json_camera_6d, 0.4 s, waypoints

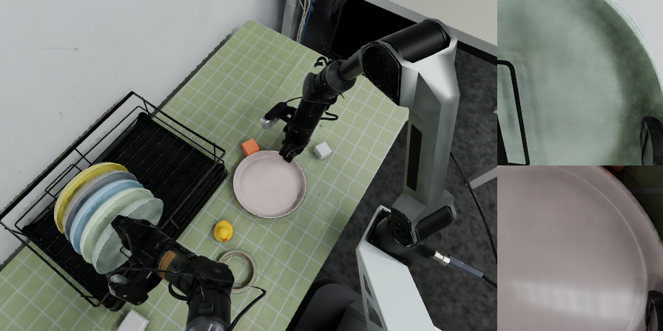R 104 -24 836, -21 62 76, 56 -56 61, 5. L -233 108 580, -80 -37 47, -19 -59 -78, 3. Camera 773, 2 -41 -91
{"right": {"position": [0.104, -0.024, 0.836], "rotation": [-0.799, -0.555, 0.232, 0.563, -0.557, 0.611], "gripper": 0.005}, "left": {"position": [-0.233, 0.108, 0.580], "rotation": [-0.570, 0.715, -0.404, -0.188, -0.592, -0.783], "gripper": 0.003}}

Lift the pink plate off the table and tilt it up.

{"right": {"position": [0.104, -0.024, 0.836], "rotation": [-0.799, -0.555, 0.232, 0.563, -0.557, 0.611], "gripper": 0.000}, "left": {"position": [-0.233, 0.105, 0.583], "rotation": [-0.572, 0.728, -0.378, -0.214, -0.577, -0.788], "gripper": 0.000}}
